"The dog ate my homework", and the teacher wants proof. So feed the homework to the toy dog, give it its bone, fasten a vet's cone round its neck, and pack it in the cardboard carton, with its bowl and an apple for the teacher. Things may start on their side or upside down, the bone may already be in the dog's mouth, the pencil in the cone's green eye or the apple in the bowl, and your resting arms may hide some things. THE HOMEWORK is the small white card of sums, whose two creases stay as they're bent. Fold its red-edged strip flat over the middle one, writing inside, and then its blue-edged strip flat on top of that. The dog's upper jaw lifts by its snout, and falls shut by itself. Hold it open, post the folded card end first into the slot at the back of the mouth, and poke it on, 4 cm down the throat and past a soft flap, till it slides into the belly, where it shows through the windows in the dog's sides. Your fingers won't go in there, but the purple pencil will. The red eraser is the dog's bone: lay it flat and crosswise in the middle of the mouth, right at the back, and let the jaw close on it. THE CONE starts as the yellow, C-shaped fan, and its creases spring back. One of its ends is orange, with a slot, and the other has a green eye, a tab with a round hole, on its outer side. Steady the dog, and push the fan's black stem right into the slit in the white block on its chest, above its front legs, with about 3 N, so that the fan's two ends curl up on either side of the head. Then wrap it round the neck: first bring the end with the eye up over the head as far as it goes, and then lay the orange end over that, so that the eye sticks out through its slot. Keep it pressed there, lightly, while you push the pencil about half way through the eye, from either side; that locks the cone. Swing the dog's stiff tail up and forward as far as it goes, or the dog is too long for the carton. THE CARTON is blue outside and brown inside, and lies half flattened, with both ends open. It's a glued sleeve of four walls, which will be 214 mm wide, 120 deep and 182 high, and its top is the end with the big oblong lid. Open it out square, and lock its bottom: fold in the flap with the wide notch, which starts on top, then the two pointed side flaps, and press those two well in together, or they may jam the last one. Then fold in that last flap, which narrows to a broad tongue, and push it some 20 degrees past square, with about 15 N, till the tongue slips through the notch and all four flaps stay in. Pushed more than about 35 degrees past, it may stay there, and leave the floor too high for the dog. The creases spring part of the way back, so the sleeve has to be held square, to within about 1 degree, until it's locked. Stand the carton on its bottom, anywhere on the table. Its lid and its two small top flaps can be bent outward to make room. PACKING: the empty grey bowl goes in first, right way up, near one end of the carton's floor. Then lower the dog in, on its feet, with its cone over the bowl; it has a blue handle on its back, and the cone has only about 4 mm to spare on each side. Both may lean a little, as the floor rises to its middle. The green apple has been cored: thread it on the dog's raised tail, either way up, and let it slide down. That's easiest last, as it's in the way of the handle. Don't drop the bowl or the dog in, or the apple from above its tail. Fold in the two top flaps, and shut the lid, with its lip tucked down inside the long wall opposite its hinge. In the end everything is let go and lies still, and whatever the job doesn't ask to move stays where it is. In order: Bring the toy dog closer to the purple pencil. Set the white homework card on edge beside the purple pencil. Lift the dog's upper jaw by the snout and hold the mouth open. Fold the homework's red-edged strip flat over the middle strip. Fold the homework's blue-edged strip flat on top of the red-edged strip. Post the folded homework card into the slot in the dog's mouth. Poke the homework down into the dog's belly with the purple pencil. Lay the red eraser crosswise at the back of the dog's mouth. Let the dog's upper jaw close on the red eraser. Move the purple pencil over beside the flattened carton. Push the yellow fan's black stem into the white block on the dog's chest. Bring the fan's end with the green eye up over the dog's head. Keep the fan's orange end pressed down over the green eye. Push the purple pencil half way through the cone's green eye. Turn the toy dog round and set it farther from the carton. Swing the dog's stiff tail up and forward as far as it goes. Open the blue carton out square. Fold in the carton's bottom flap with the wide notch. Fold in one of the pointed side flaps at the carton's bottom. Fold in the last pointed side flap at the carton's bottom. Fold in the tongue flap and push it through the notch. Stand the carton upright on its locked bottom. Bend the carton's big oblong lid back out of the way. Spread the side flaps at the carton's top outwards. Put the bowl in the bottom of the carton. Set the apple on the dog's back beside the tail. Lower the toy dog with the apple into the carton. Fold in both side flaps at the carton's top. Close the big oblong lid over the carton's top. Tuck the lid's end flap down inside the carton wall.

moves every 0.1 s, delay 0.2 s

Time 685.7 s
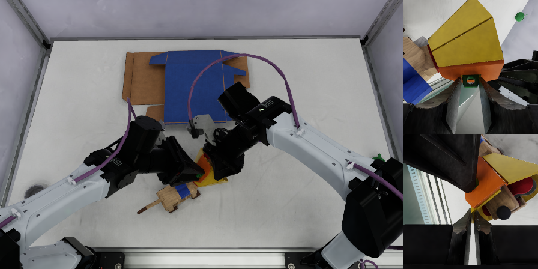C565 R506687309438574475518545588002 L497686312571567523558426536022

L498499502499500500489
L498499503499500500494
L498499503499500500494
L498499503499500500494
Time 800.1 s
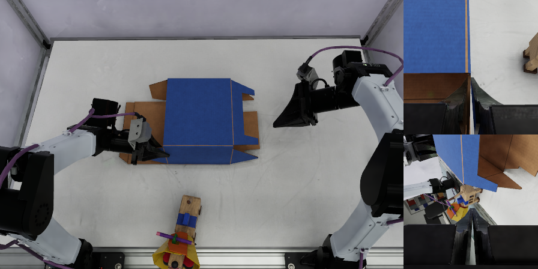C565 R546677341415552508552585501000 L476697328597526496497496400003

R494496495495500508500 L498498502
R494496495495500507500 L498498502
R494496495495500507500 L498498502
R495497495495500507500 L498498502
R496498495495500506500 L498498502
R496498495495500506500 L499499502
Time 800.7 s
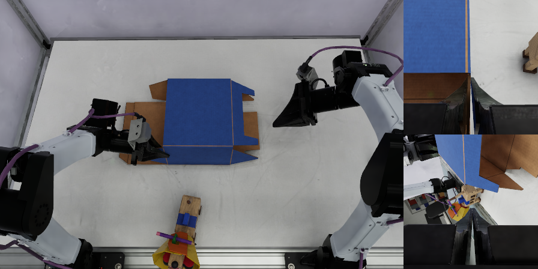C565 R545676341414551508551586501000 L476697328597526496497496400003

R496498495495500506500 L500499502
R496499495495500506500 L500499502
R496499495495500505500
R496499495495500505500
R496499495495500505500
R496499495495500505500
R496499495495500505500
R496499495495500505500
R497499496495500505500
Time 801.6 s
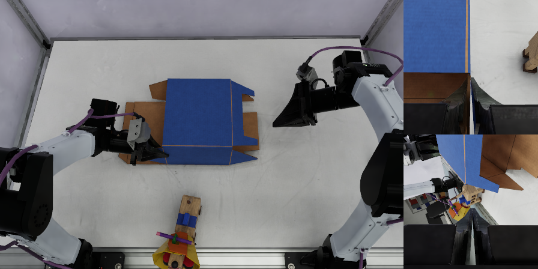C565 R545676340414550508550587501000 L476697328597526496497496400003

R498500497496500504500
R498501499497500502500
R499503500
R500503500
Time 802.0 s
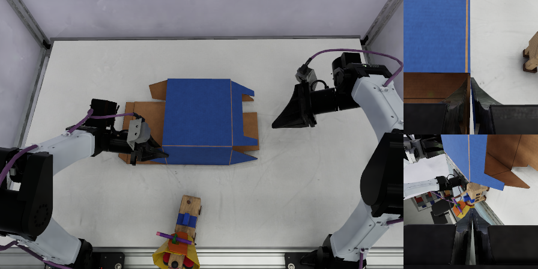C565 R544675339412547507547588499000 L476697328597526496497496400003

R500503501
R494512499 L500500500503501499498
R487521497 L500500499504501499498
R482528495499501501500 L500500499504500500498
R478528497
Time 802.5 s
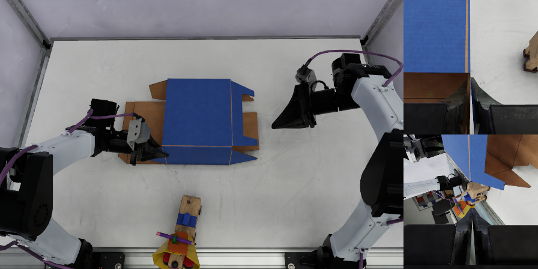C565 R544676338412547506547588497000 L475697328597526497497497400003

R476524501505502500500
R477520505507503500500 L502499502
R478521507507503500500 L502499502
R478522510507502500500 L502499502
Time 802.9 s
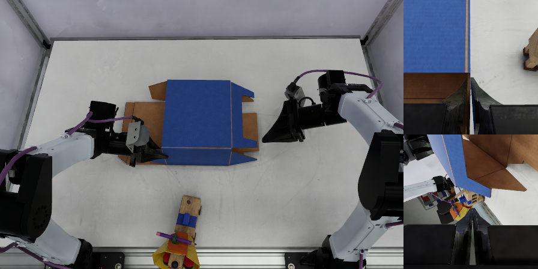C565 R538688333412547504546588492000 L475698327597526497497499400003

R477524512506502500500 L502499502
R476525513506502499500 L502499502
R473524513505502499500 L502499502
R471523513504501499500 L502499502
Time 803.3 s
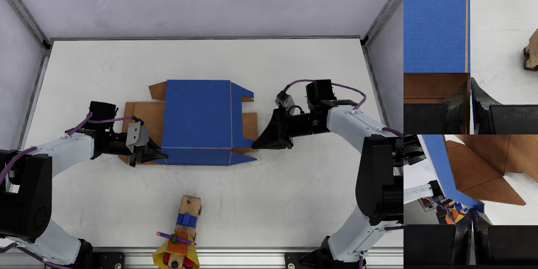C565 R533693332411546506545589493000 L475698327597526497497499400003

R476520513503501498500 L501499502
R478518513502502497500 L501499501
R480515512502502497500
R480514511503502497500
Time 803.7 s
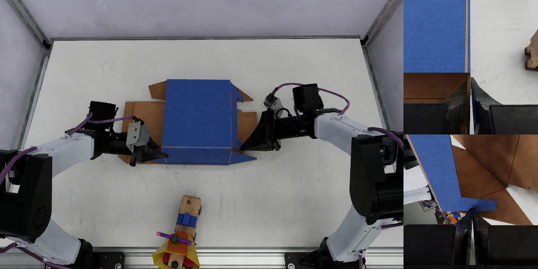C565 R526697333410544506543590495000 L475698328597526498498500400003

R481513510503502497500
R485512510502502497500
R486511509502502497500
R486510509502502497500
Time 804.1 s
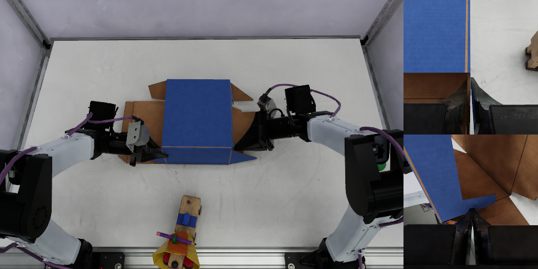C565 R521698334410544506543590495000 L475698328597526498498500400003

R485510509502502497500
R484509509502502497500
R485509509502502497500
R488509509503502497500
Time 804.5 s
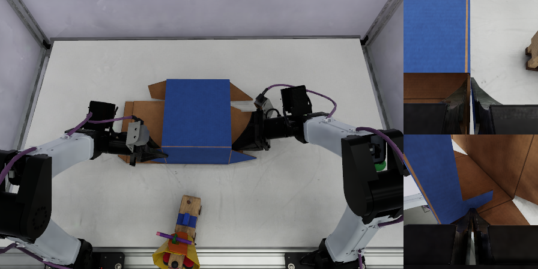C565 R519699334410544506544590494000 L475697328597526498498500400003

R491510509503502497500
R492510509503502497500
R493510508503502497500
R493510508503501497500
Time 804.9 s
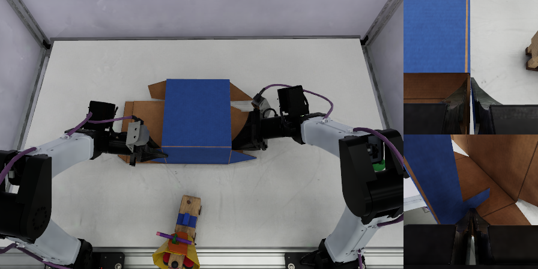C565 R518698334410544507544590494000 L475697328597526498498500400003

R493509508503501497500
R493509507503501497500
R493509507503501497500
R493509507503501497500
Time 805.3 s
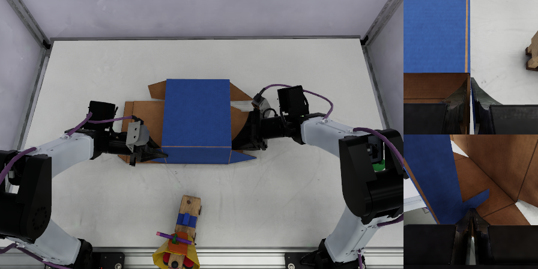C565 R518699334411544507544590494000 L475697328597526498498500400003

R493509507503501497500
R493509508503501497500
R494508507502501497500
R496505506
R499502506
R499500506
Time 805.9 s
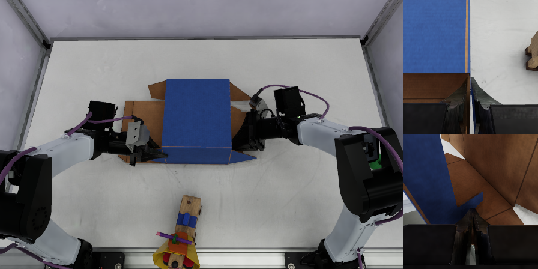C565 R516701334411546507546589495000 L475697328597526498498500400003

R499500506
R499500506
R499500506
R499500506
R498500506
R498499505
R498498505
R498497505
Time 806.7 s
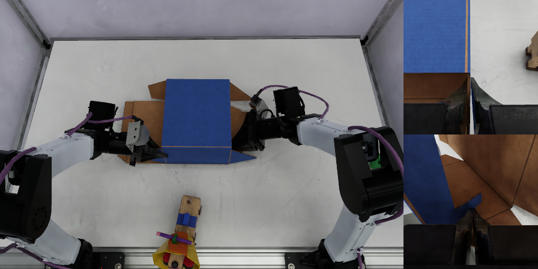C565 R516702335412547508547588494000 L475697328597526498498500400003

R498497504
R498497504
R513497504502503501500
R527497503502506501500 L500501500
R541497502502509501500
R551497499502510501500
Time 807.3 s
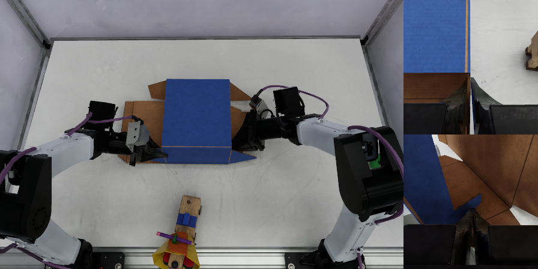C565 R517702335412547508547588494000 L475697328597526498498500400003

R540491498504507501500
R537490494504506501500
R538491490503505502500
R532493488501504502500
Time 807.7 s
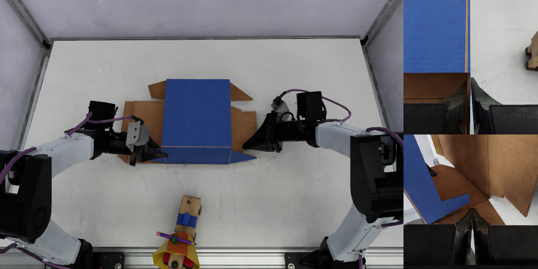C565 R530704337415548519547587488000 L475697328597526498498500400003

R534496485501507503500
R532498480501509503500
R525501473502509503500
R520500475504509503500
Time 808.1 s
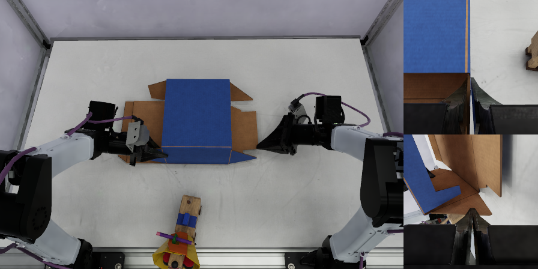C565 R540704336417549526546587483000 L475697328597526498498500400003

R505500476506506502500
R494500476505503502500
R485499481505502502500
R479499488504501502500
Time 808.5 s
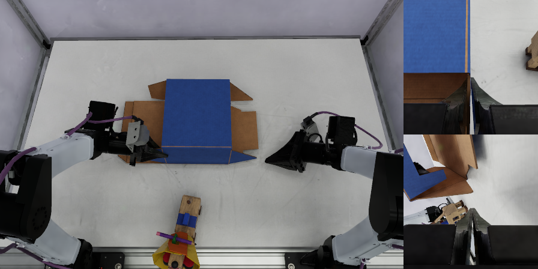C565 R545708326419549533544587478000 L475697328597526498498500400003

R475497500504501501500
R474496512504502500500
R479494525504503500500
R483496532502504500500
